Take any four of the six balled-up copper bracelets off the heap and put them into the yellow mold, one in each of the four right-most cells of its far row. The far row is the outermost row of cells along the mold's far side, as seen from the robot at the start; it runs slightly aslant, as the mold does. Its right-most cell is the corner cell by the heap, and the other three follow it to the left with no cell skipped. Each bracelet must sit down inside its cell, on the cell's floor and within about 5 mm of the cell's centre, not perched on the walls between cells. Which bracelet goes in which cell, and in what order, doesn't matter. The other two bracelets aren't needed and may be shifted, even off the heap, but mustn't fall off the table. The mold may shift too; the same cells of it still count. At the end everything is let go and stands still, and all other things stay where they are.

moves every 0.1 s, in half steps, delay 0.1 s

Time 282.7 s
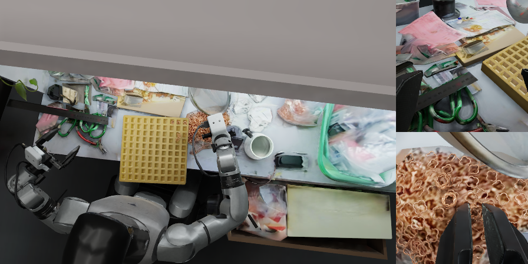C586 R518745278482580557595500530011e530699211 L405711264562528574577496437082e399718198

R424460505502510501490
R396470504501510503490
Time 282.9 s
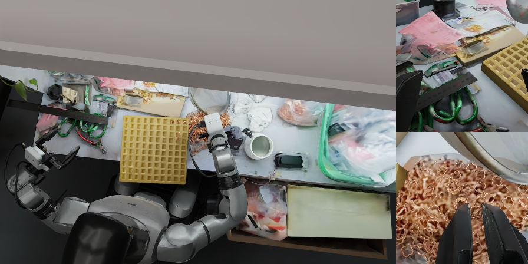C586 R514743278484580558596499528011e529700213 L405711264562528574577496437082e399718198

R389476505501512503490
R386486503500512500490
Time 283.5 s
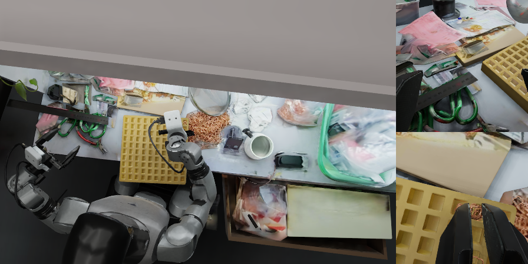C586 R483739280489579560598501518010e508712223 L405711264562528574577496437082e399718198

R448520504499506497490
R477520503
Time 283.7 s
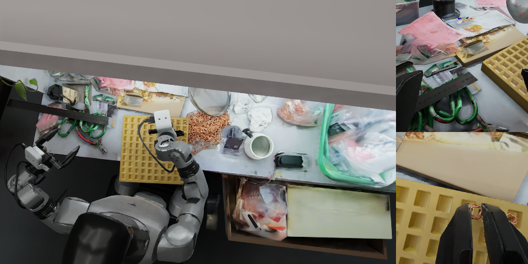C586 R476741281490580560599501515010e503713224 L405711264562528574577496437082e399718198

R489520500
R496516498
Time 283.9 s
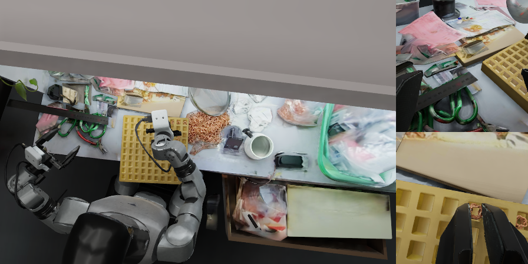C586 R475743281492580560599500514010e502714224 L405711264562528574577496437082e399718198

R499514497
R496508498
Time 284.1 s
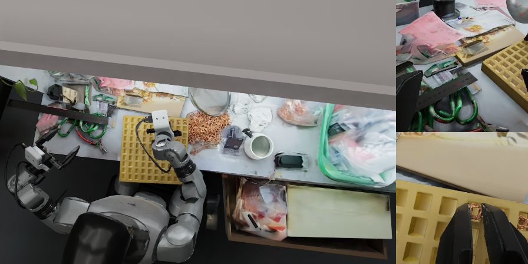C586 R475744281492580560599500514010e502714223 L405711264562528574577496437082e399718198

R494504498
R494504498
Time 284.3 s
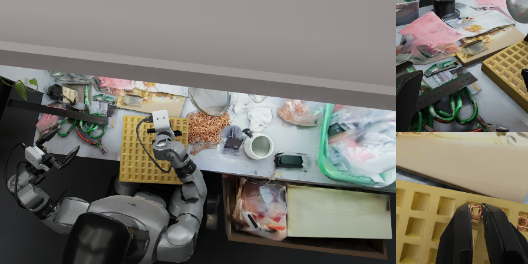C586 R475744281492580560599500514010e502714223 L405711264562528574577496437082e399718198

R494502498
R494502498
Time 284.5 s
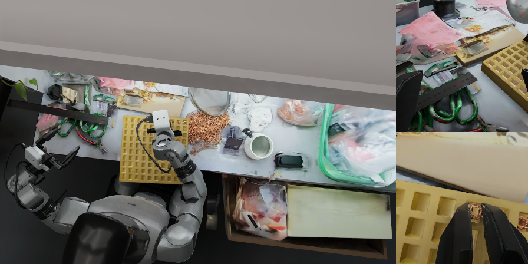C586 R475744281492580560599500514010e502714223 L405711264562528574577496437082e399718198

R494502498
R494502498
R493502497
R493500497
R494502498
R494502498
R493502497
R493502497
R494500498
R494500498
R493500497
R493500497
R494502498
R494502498
R493500497
R493500497
R494500498
R494500498
R494500498
R493500497
R493502497
R493504495
R493504495
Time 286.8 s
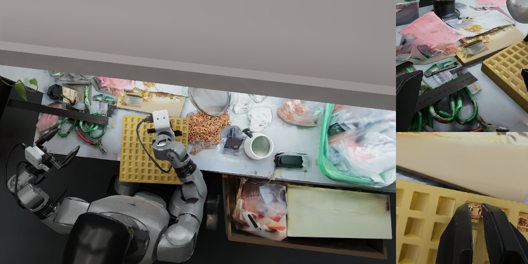C586 R475745281492580560599500514010e502714223 L405711264562528574577496437082e399718198

R494500498
R494498498
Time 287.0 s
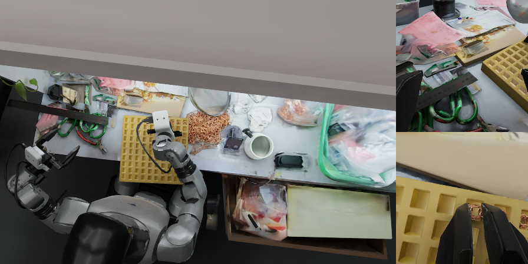C586 R475745281492580559599500514010e502714223 L405711264562528574577496437082e399718198

R494498498
R494500498
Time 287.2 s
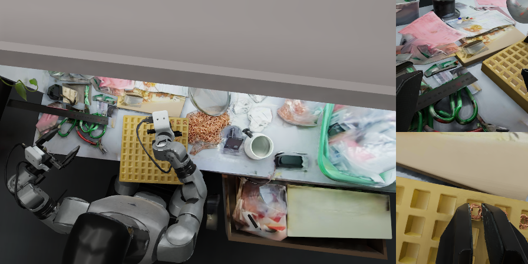C586 R475745281492580560599500514010e502714223 L405711264562528574577496437082e399718198

R496500498
R496500498
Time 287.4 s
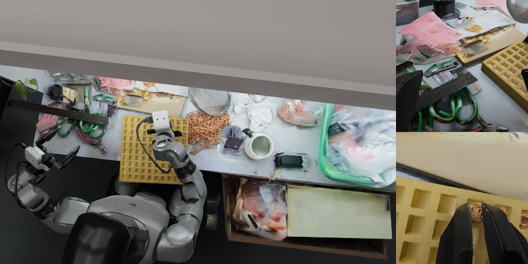C586 R475745281492580560599500514010e502714223 L405711264562528574577496437082e399718198

R496500498
R494500498
R494500499
R496500500
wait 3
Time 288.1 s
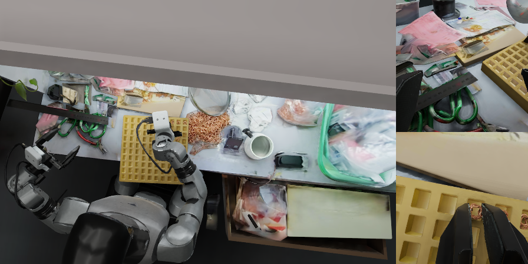C586 R475745281492580560599500514010e503714223 L405711264562528574577496437082e399718198

R498498499502500501514
R498498499502500501511
R498498499500500500508
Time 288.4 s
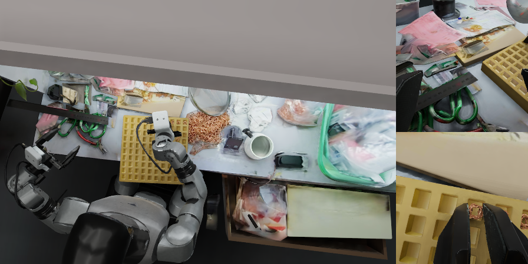C586 R475745281491580560599500514017e503714223 L405711264562528574577496437082e399718198

hold
hold
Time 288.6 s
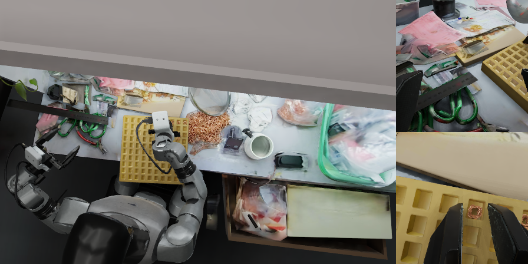C586 R475745281492579560599500514021e503714223 L405711264562528574577496437082e399718198

hold
R502484496502498501500
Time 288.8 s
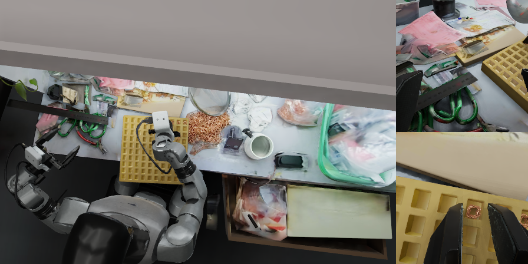C586 R475745281492580560599499514021e503714223 L405711264562528574577496437082e399718198

R502468494
R514452478506494502500
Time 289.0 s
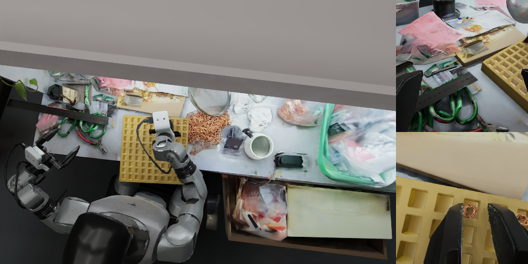C586 R476744281493579560599498514021e503714223 L405711264562528574577496437082e399718198

R528446460506494502500
R528456455505492504500
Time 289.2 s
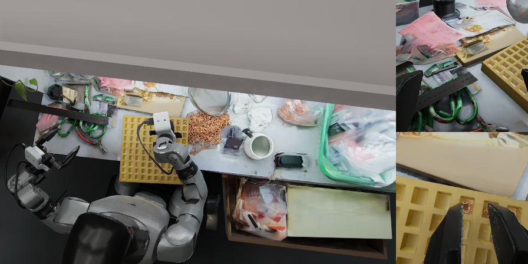C586 R478740279493579561599498514021e504715222 L405711264562528574577496437082e399718198

R524468460505492504500
R510484476503494503500e532496486
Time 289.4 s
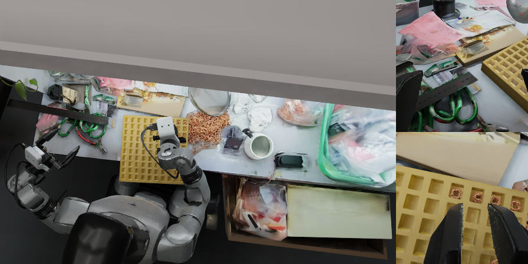C586 R481736275491578563599498516021e506715220 L405711264562528574577496437082e399718198

R499492487e522494494
R492498494
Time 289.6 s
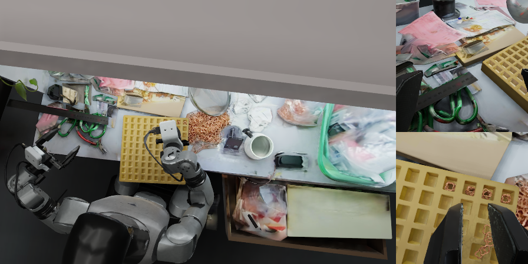C586 R483735273491577563599498517021e508715218 L405711264562528574577496437082e399718198

R488500497
R493500497
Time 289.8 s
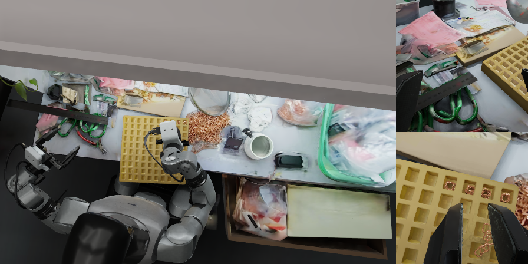C586 R482735273491577563599498517021e509715218 L405711264562528574577496437082e399718198

R494500498
R494500498
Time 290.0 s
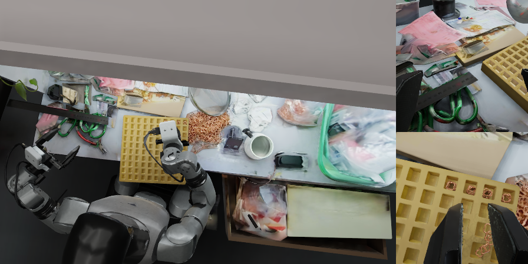C586 R482735273490577563598498517021e509715218 L405711264562528574577496437082e399718198

R494500498
R494500498
R494500498
R494500498
R496500498
hold
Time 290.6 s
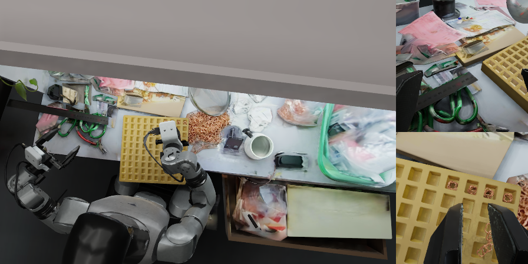C586 R482735273490577563598499517021e509715218 L405711264562528574577496437082e399718198

hold
hold
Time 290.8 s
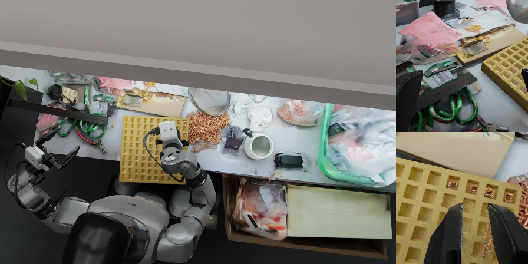C586 R482735273489577563598499518021e509715218 L405711264562528574577496437082e399718198

hold
hold
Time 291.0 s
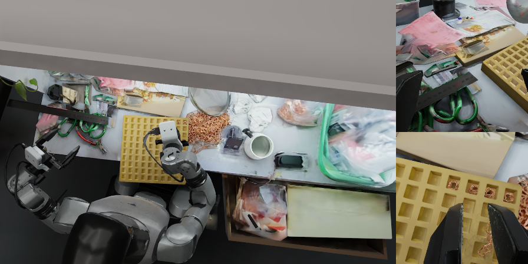C586 R482735273489577563598499518021e509715218 L405711264562528574577496437082e399718198

hold
hold
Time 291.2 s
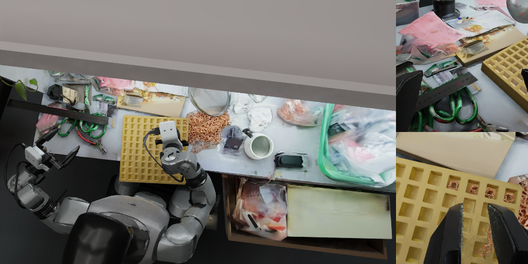C586 R482735273489577563598499518021e509715218 L405711264562528574577496437082e399718198

hold
hold
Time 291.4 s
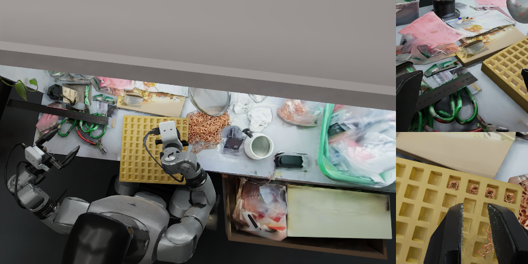C586 R482735273489577563598499518021e509715218 L405711264562528574577496437082e399718198

hold
hold
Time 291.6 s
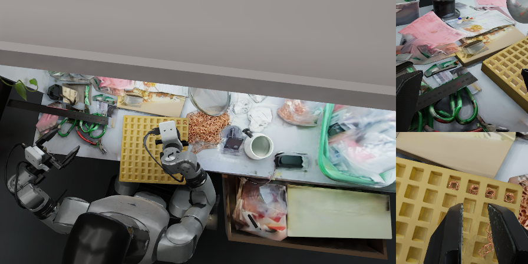C586 R482735273489577563598499518021e509715218 L405711264562528574577496437082e399718198

hold
hold
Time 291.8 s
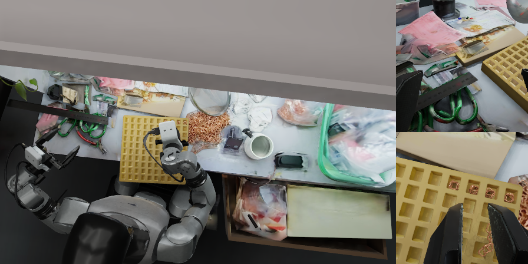C586 R482735273489577563598499518021e509715218 L405711264562528574577496437082e399718198

done
